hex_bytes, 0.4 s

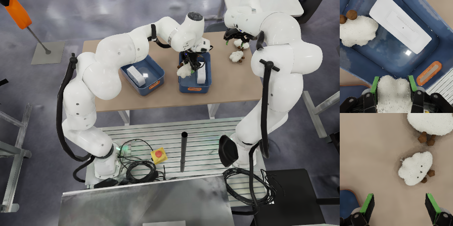R 391 924 919, 0 100 0, 98 0 -20, 83. L 99 907 726, 0 100 -1, 63 -1 -77, 47. Camera 1047, -2 90 43, 100 2 0

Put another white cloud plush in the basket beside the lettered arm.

80080080080080080000288B8FB81181080C8DDE88
